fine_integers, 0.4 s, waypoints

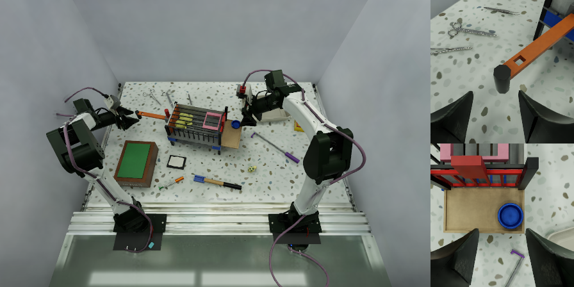R 395 -106 171, 14 76 -63, 98 -19 -1, 59. L 457 392 104, 60 -76 -25, -79 -61 -2, 55. Camera -113 11 860, 49 0 -87, 0 -100 0
39536,-10576,17105,-18779,-15333,-8812,5860,45733,39220,10380,19185,-9570,14947,5540

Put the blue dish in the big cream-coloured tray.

40765,-10369,16271,-19056,-15364,-8863,5928,45966,37616,9807,18732,-9965,14351,5598
